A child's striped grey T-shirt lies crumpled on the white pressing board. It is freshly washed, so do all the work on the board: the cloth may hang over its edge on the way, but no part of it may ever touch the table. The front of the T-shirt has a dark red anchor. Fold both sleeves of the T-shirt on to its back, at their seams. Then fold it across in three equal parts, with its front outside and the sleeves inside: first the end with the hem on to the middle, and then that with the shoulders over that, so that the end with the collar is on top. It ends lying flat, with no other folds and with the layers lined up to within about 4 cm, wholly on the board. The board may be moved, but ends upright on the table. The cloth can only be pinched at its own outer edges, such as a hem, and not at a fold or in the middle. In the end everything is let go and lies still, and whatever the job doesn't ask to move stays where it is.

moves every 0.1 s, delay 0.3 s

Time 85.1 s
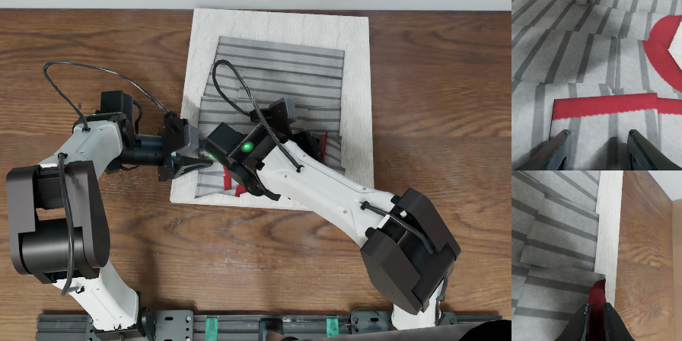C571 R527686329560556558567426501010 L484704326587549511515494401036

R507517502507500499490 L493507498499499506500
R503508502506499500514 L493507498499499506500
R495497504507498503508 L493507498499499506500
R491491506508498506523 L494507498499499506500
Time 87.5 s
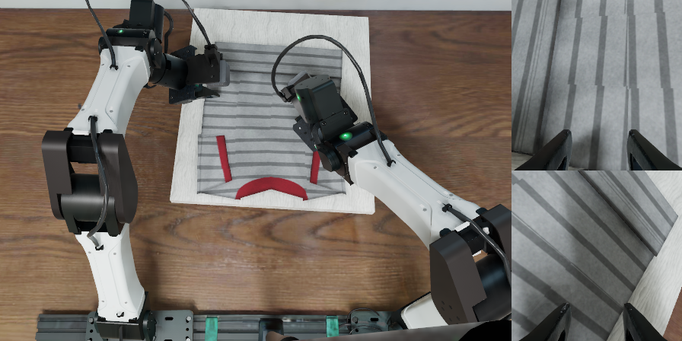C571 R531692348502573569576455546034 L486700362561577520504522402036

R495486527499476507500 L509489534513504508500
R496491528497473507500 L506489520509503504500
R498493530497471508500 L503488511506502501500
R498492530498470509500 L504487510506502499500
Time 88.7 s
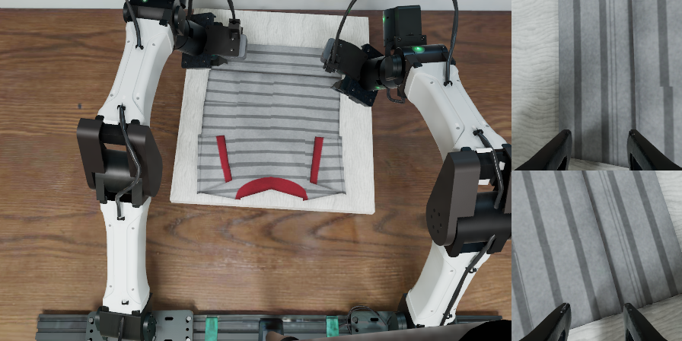C571 R541693364451580535536482592034 L489698382548582531495537407036

R497491514503489505500 L501501499
R498492517503489505500 L500502499
R501495516503490505500 L500502499
R501496517503490505500
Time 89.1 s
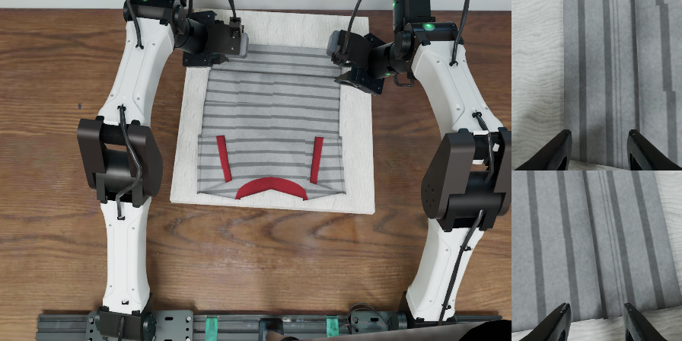C571 R543692368444579526524486596034 L490698382549582531495538408036

R501496516503490504500
R499495514505492504500
R498496511505495503500
R498495507504497503500
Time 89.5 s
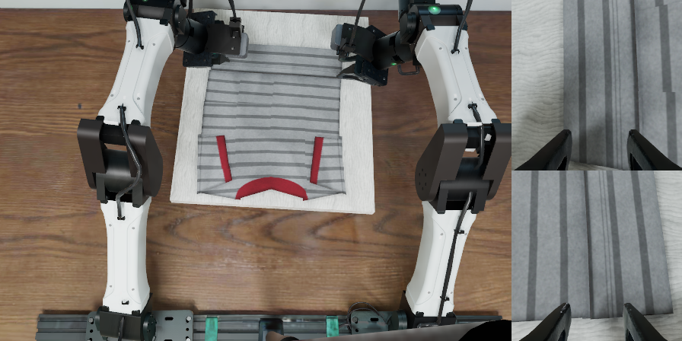C571 R544692370440578519517489598034 L490698382549582531495538408036

R498496507503498503500
R498498506503499503500
R499498506502500502500
R499499505
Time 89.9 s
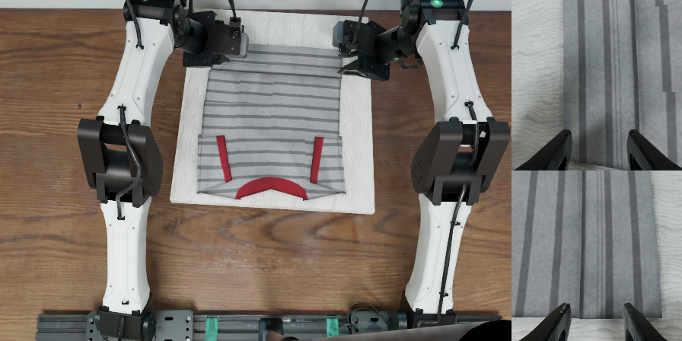C571 R544691372438577517511488599034 L490698382549582531495538408036

R500500504
R500500502
hold
hold
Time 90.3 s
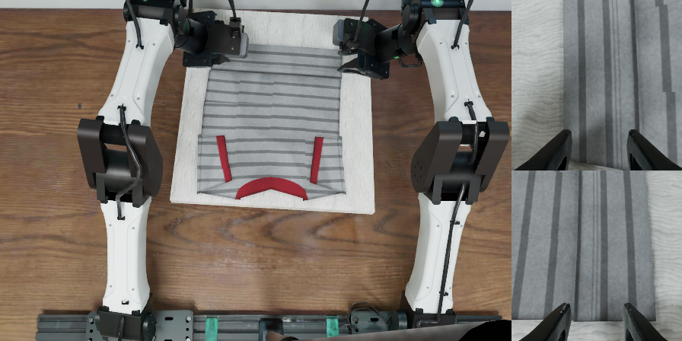C571 R544691373437576517511486598034 L490698382549582531495538408036

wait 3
R491508498501499500500 L500509496499500500500
R482517494 L499519493497499500500
R480523486497498500500 L499519492496499500500
R481514483496498500500 L500508498
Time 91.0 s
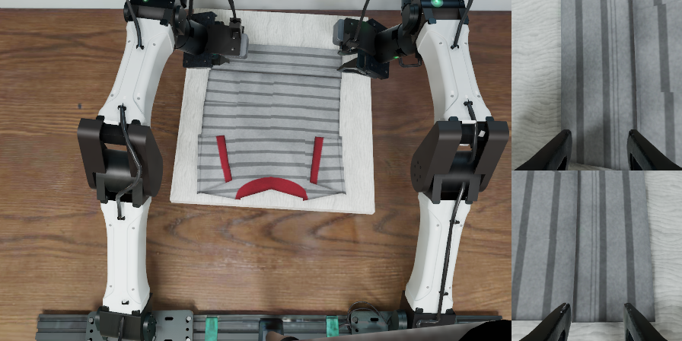C571 R544691374436575519511485598034 L490699382549582530495537407036

R485505488 L501502503
R491510488 L499506503
R494510488497500497500 L497506500
R495509487496500496500 L497506499499499503500
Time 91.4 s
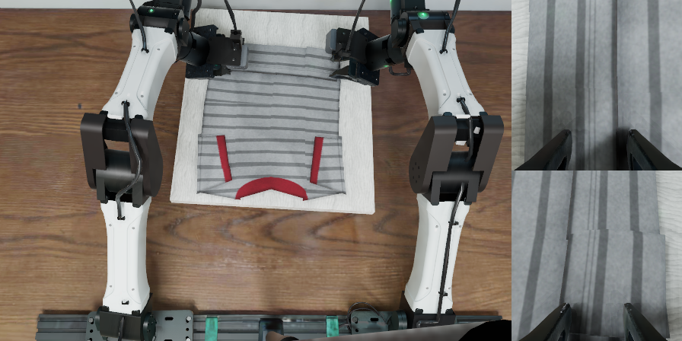C571 R541699374435573519510484598034 L490707380550582527496533406036

R496510488496500496488 L496507496499499503488
R496510488496500496488 L496508493499499503488
R496510488496500496482 L495509490499499504482
R497510488496499495487 L494509489499499504487
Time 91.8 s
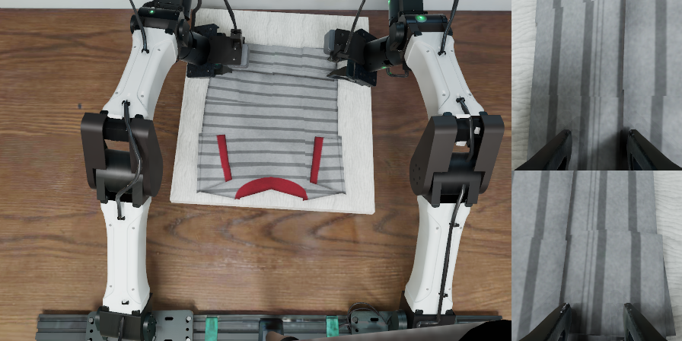C571 R540699374433572520511483598032 L491707381551581528496535406033

R498509491497500495491 L494507491499499504491
R498509492497500496500 L495507493498499504494
R499508492497500496500 L495507495498499504495
R499507494498500496500 L495507496498499504495
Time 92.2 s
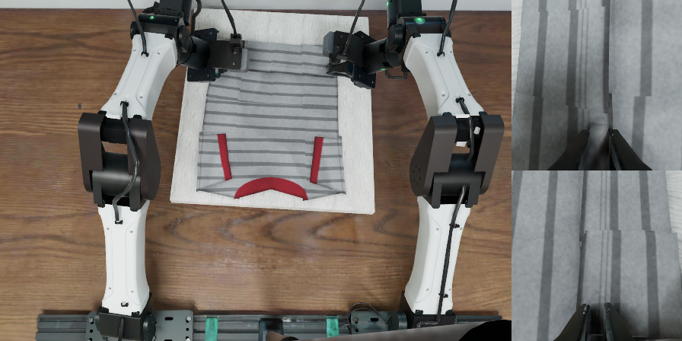C571 R539699373433572519510484598011 L491708379552581529496536407014

R500507496498500497500 L495507496498499504490
R499507496498500497500 L495506496498499504490
R500507496498500498494 L495507496498499504490
R500507497498500498494 L495506497498499504490
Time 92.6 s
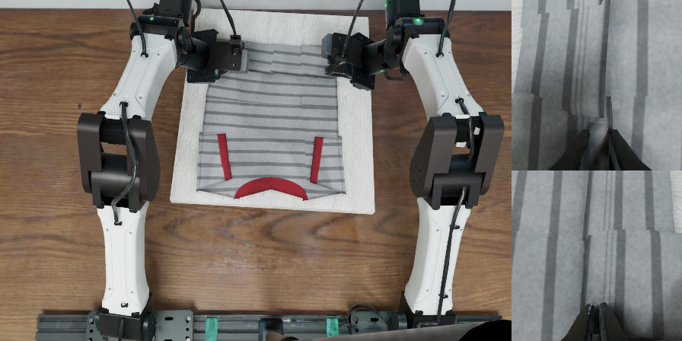C571 R539700372434573518510484598006 L491708379552581529496535407013

R500506497 L495506497498499504490
R500506497 L495506497499499504490
R500506497 L495506497499499504490
R500506497 L495506497498499504490
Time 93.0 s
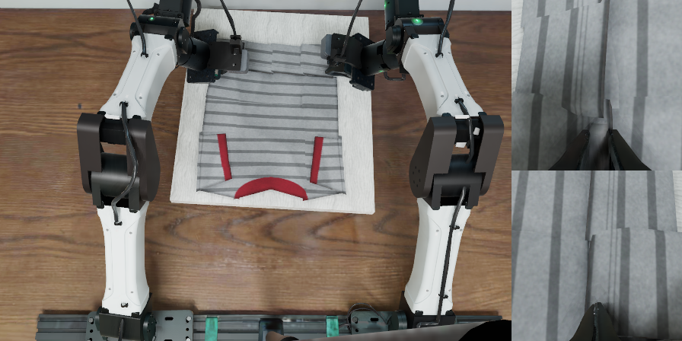C571 R539700372435573518510484598000 L491708379552581529496535407013

R500506497 L495506497498499504490
R497488495 L498487497499499504490
R494470492498500498500 L500468497499499503490
R493453489499500497500 L501451494500499503490
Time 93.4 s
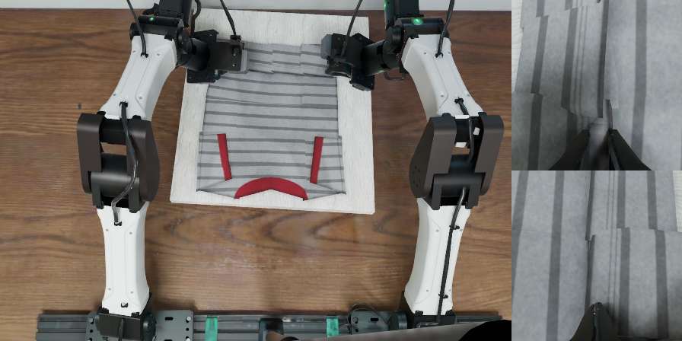C571 R539700372435573518510484598000 L491708379552581528496535407013

R494439489502500499500 L503437496504499500490
R495442498507500501500 L502450500506499499490
R497450505510500503500 L500460504508499499490
R497463507509500503500 L500465506508499499490
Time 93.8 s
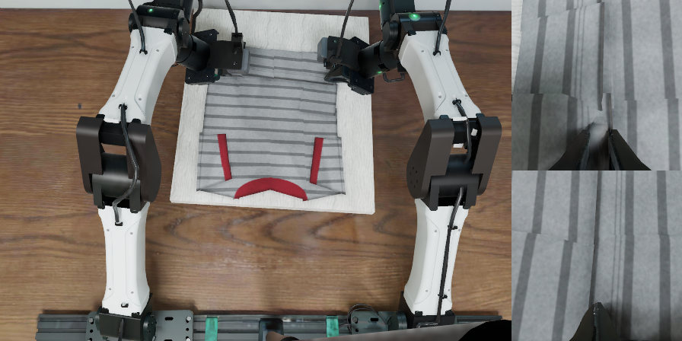C571 R538698366438578510509494599000 L491703373549585521496526404013

R497471506507500503500 L500465506508500499490
R497472506507500503500 L500465507509500499490
R497472506507500504500 L500467507509500499490
R497475504506500504500 L500473505508500499490
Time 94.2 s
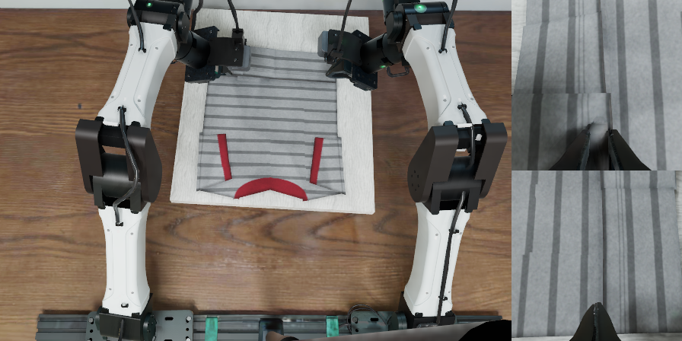C571 R537691365439579511509493599000 L491700371549585519496524403013

R497480502504500503500 L500479504506500500490
R497487502503499503500 L500488503503500500490
R499495501 L499498502
R499501499 L499504499
